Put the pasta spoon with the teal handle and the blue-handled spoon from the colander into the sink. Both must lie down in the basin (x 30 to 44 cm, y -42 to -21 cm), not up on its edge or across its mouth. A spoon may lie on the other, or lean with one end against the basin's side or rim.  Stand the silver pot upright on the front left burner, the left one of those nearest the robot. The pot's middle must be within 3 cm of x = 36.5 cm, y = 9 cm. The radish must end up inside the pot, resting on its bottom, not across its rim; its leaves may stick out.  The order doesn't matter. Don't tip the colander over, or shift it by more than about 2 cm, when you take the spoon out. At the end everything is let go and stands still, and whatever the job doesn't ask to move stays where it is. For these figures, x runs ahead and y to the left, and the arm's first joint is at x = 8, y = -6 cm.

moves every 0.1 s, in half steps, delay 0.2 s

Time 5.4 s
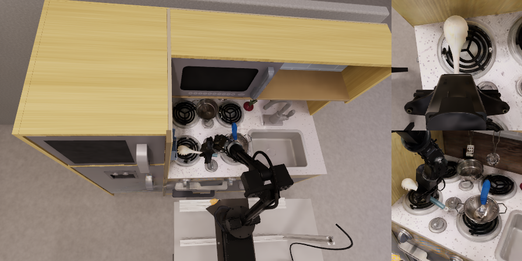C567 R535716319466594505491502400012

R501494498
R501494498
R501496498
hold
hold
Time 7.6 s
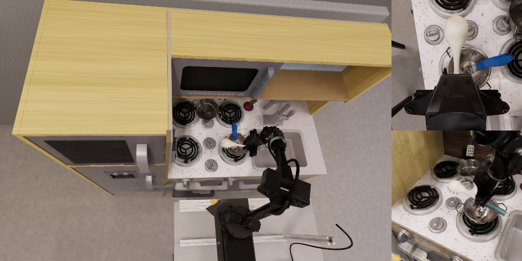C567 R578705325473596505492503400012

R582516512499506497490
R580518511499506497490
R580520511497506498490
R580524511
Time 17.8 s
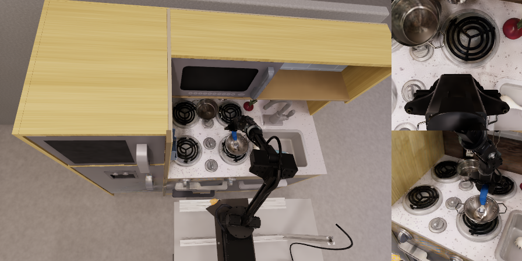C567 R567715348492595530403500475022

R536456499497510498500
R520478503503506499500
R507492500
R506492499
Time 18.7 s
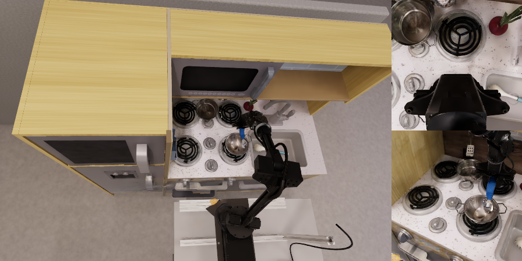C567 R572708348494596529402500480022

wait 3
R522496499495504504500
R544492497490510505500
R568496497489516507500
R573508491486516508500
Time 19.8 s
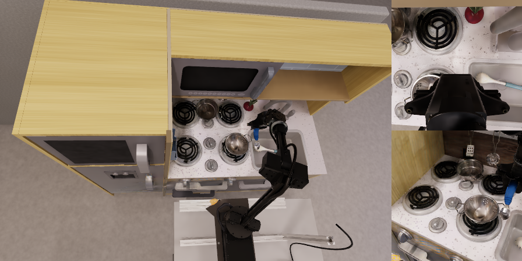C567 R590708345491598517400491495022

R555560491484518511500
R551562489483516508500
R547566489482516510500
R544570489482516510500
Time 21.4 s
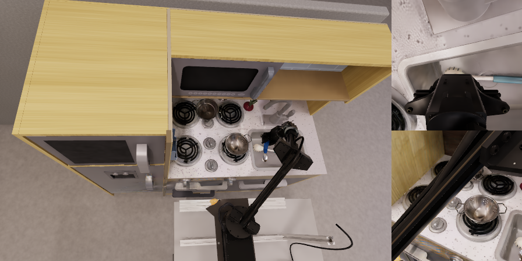C567 R610739342479598499404480519022

R502520501
R500520500
R502522501
R502518501
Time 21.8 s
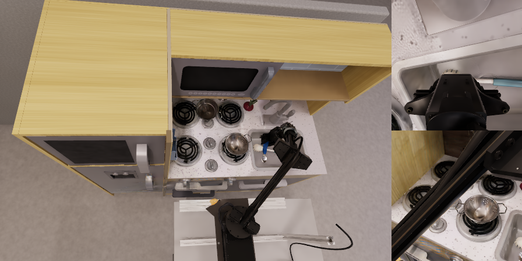C567 R610741342479598499404480519022

R500514500500500500514
R502508501501500498512
R502508501501500498507
R501508503
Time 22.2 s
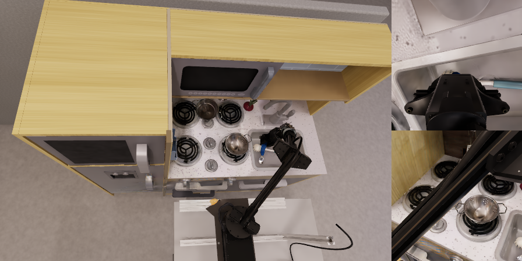C567 R610742342479598499404480519034

R500508500
R500508500
R500506500
hold
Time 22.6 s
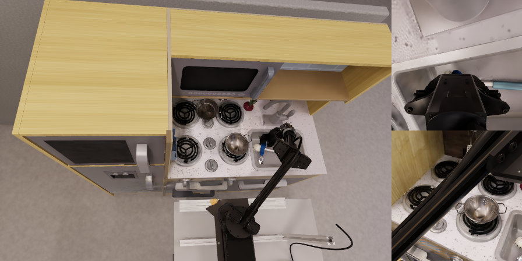C567 R611743342480598499404480519034

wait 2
R497474501501502498500
R498450499
R489420498508514491500
R480396502515526483500
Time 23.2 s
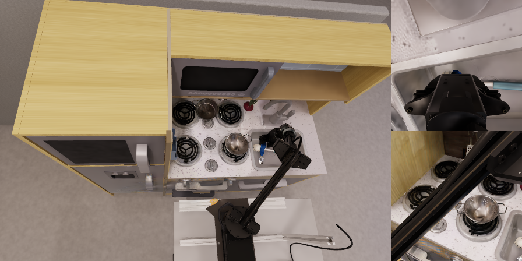C567 R610742342479598498404480519034

R466388502518528478500
R453394504519526477500
R436412508517522480500
R428426510516518482500
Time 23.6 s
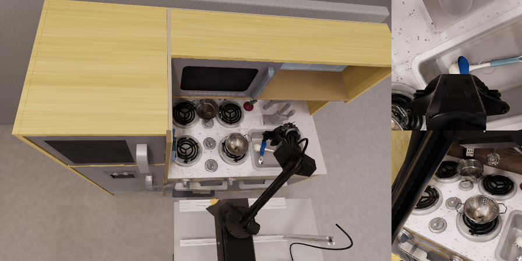C567 R605722341495599513411490543034

R424444512513516482500
R422454513512514484500
R419466514512512484500
R416472514514512485500
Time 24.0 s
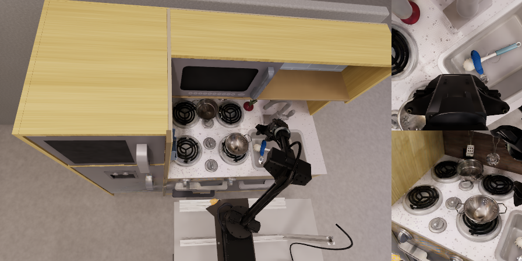C567 R593713343510597520419496558034

R413478515513510487500
R413480515511510486500
R413486515511512486500
R412490517511512486500
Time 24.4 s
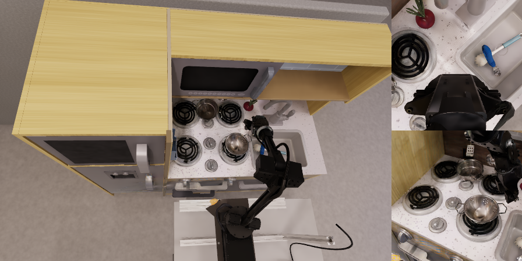C567 R582710345522594525427499568034

R412496514509512485500
R413500512508512484500
R412502517509512485500
R414510518509512485500
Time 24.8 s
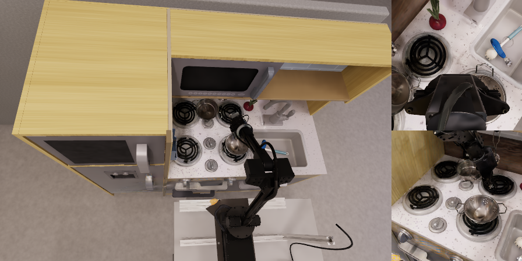C567 R566707349536588530439498579034

R419516518508512484500
R423518518508514484500
R447514510502506489500
R455516508502504489500
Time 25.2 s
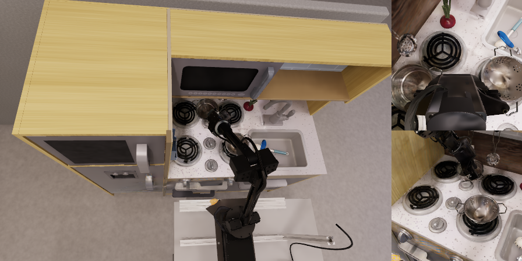C567 R553709353547583531449497586034

R460512511505510489500
R466512510504506490500
R468512506502504492500
R475510506502506492500
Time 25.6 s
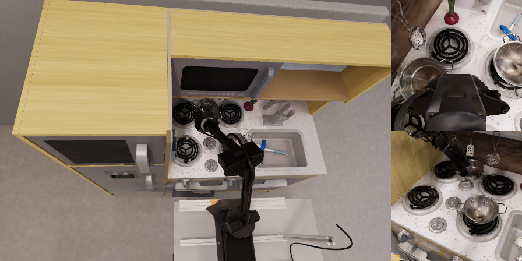C567 R547711356553580530454497589034

R478510505502506492500
R479508504501504494500
R482506503501504494500
R483506504503504495500
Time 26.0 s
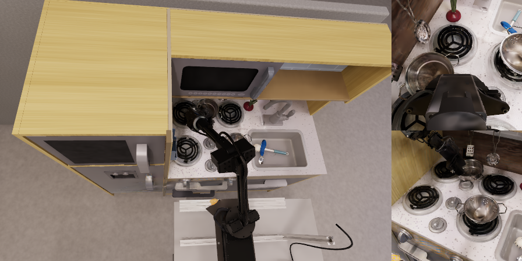C567 R544713357556578529458497590034

R490504501
R489504503501502494500
R489504503501504494500
R487504502
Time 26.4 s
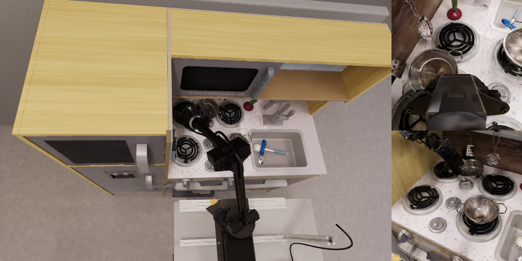C567 R542714359558576528460496592034

R492502498
R498498496
R498498496
R498498496
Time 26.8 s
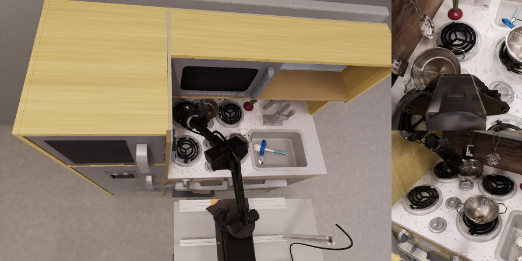C567 R541715359559576528461497592034

R498498496
hold
hold
hold
hold
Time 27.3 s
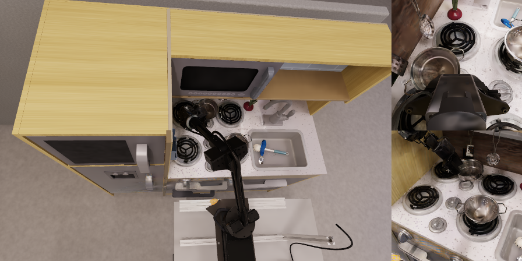C567 R541714359560575528461497592034

hold
R515514507
R530532512
R538540514
R541542513
R540534511
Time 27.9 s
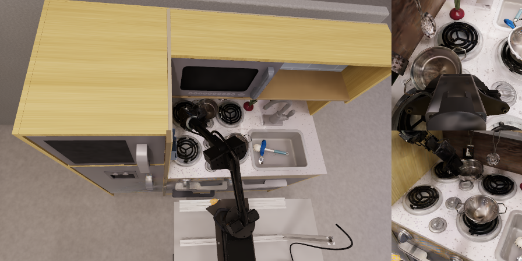C567 R542718360560574530459496591034

R533528508
R524518507
R516514505
R511508505502500501466
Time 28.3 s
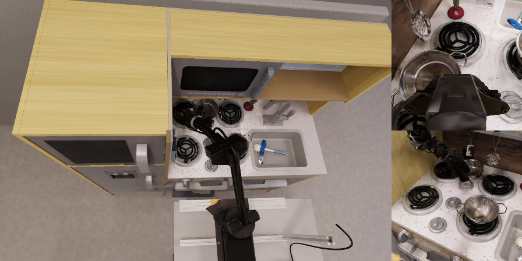C567 R547723362560574529460497591034

R507504504502500501466
R506504501499500502479
R504504500497498501493
R502502501499500502493
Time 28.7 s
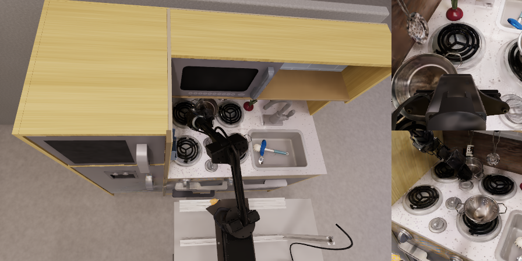C567 R549723363561574529461496592008

R500502500501500503493
R500486500492500502493
R501472498485500502493
R501466491478500501493
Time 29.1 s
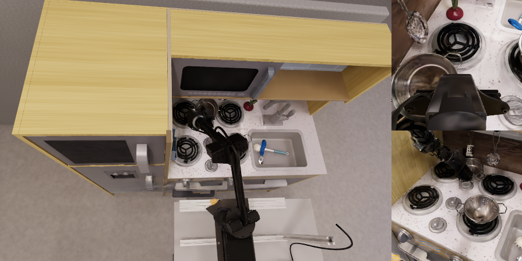C567 R549724363560575528460498591008

R503468483474502500493
R502472482487504502493
R499480486
R500480488504502498493
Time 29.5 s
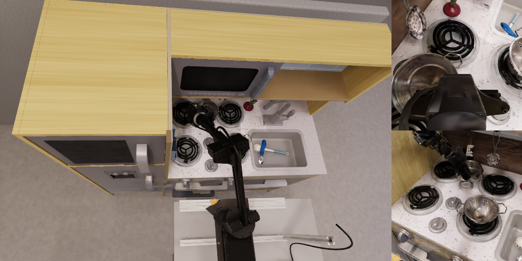C567 R549721359560579516458514590008

R497480489506502499493
R496482488
R497482489506500499493
R494484494
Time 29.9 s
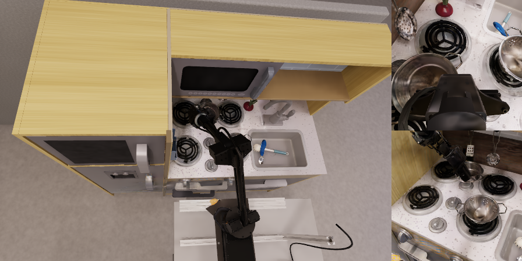C567 R550720356560578514461513591008

R494486499
R493488503
R496488502
R496488502
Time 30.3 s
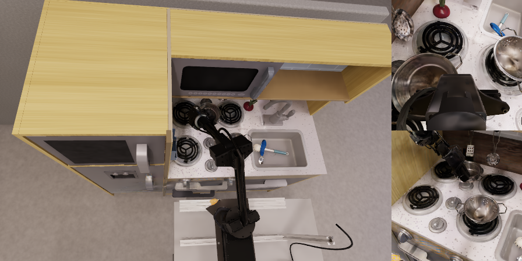C567 R550719355561578515461513591008

R497492501
hold
hold
hold
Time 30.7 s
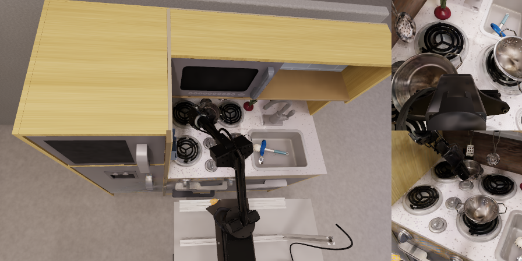C567 R550717355561578517460512591008

R500496481502490501493
R500494458503478502493
R500492443505470503493
R500490439506466501493
R495494436506464501493
R490498435505464503493
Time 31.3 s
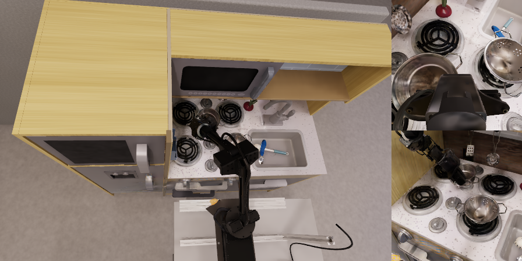C567 R550717344556577532442508581008

R477500439503464502493
R465498443503464502493
R453500450503464502493
R450504455504466500493
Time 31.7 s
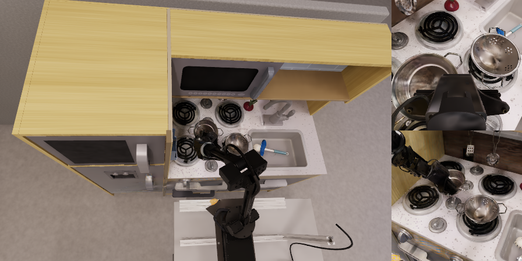C567 R547716334547576546426505567008

R466504472503478502493
R470508477500480500493
R472512481502482501493
R475510483501486503493
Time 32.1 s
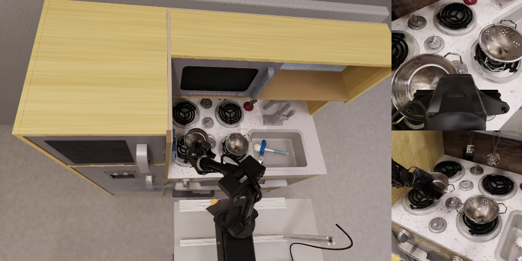C567 R540717328538574555416503554008

R483514485498490499493
R487520487498492499493
R488520488498494499493
R492518490
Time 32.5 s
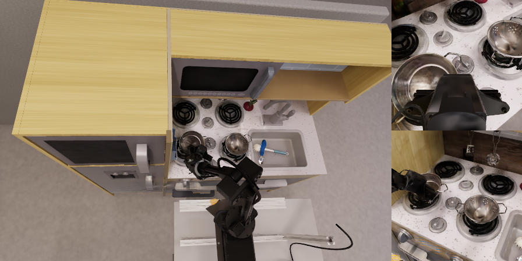C567 R535717327532573561412499547008

R498522492
R499522494
R499522494
R500522496
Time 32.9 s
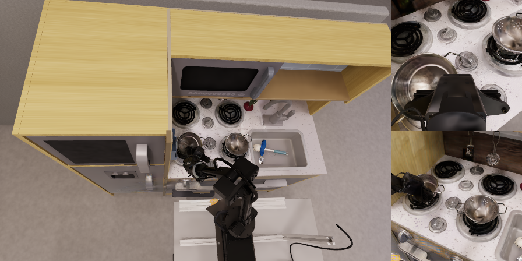C567 R534720326531573561411499546008

R500516496497498498521
R502510497497498498521
R499508497498498499516
R499508497
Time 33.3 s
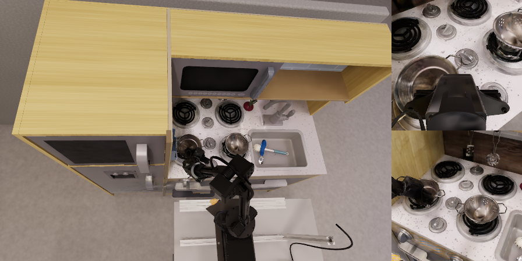C567 R534721325531573561411500546026

R500508496
R502508497
R501506498
R501504498
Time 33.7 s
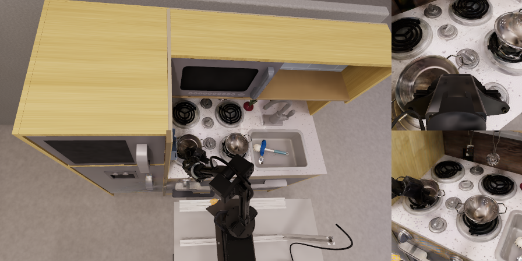C567 R534722325531573561411500545027

hold
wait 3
R506476499
R509454496
R530442509
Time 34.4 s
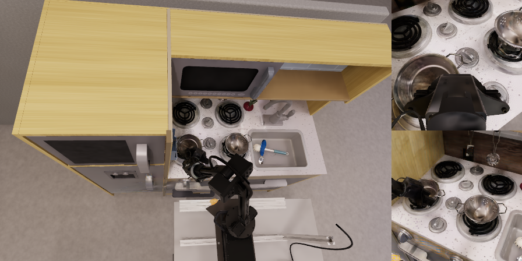C567 R534722325531573560410502544027

R543432526504504505500
R561446535505510503521
R566458541505514503521
R570474543504514500512
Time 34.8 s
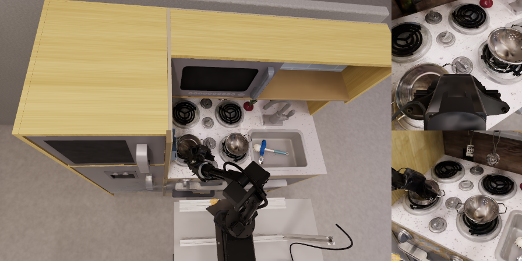C567 R541712328531574560410503543041

R569478547506514499500
R568488549507514497500
R566490552508518498500
R567500551507520497500
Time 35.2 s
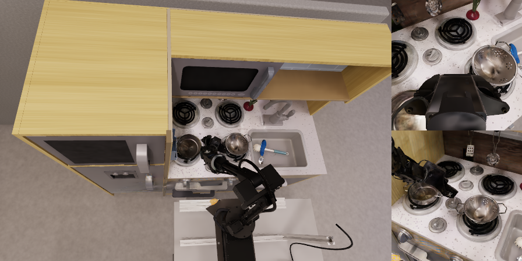C567 R551709335535572560412503547048

R567504551508518495500
R566512550505518496500
R564514549505518496500
R564516549505518496500
